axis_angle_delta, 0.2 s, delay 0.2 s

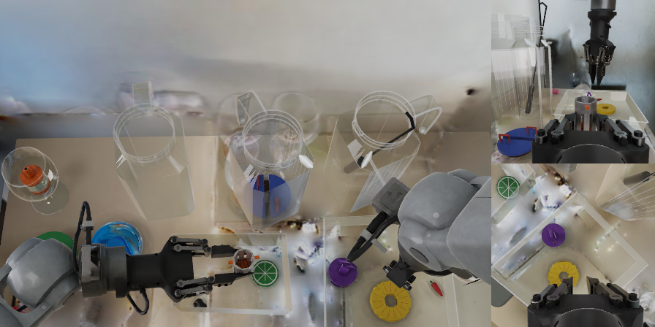R 315 -274 94, 5 -9 -100, 72 -69 10, 23. L 329 -39 99, 10 -98 -17, -99 -10 0, 31. Camera 115 -36 962, 40 -1 -92, -2 -100 0

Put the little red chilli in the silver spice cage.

right position: -0.6 -6.2 -2.3; rotation: -0.51 0.09 -0.85 13.3; gripper: 2.3
left position: 0.0 0.0 0.0; rotation: -0.04 -0.95 0.30 0.1; gripper: 1.8
